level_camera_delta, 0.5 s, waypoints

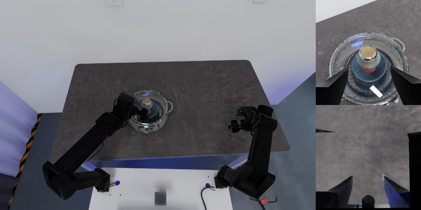R 441 825 385, -3 91 41, 100 0 7, 54. L -80 747 456, 37 61 70, 88 1 -47, 69. Camera 986, 1 85 53, 100 -2 0

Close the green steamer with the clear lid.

R500500500500500500501 L499503499498499500501
